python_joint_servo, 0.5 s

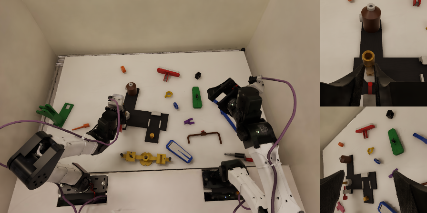R joints 8 41 50 -34 4 45, 261 -258 277, 91 5 -41, -24 -75 -62, 82. L joints -38 79 19 42 -26 -8, 320 143 101, 94 -19 -28, -20 -98 0, 16. Camera -169 -24 945, 51 -1 -86, -4 -100 -1
right.servo_j([0.136, 0.710, 0.880, -0.593, 0.074, 0.780])
right.gripper.move(0.082)
left.servo_j([-0.668, 1.386, 0.334, 0.735, -0.446, -0.139])
left.gripper.move(0.016)

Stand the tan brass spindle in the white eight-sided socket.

left.servo_j([-0.669, 1.419, 0.322, 0.736, -0.445, -0.151])
left.gripper.move(0.000)
